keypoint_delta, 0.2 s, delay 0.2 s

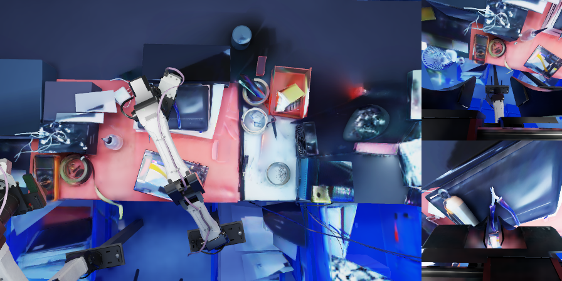R -162 1176 191, 18 93 31, 91 -3 -42, 20. L -523 967 -84, -9 88 46, 98 0 20, 87. Camera 1273, 0 100 7, 100 0 0

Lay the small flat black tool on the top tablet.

R548435468492493517503494521 L500500500
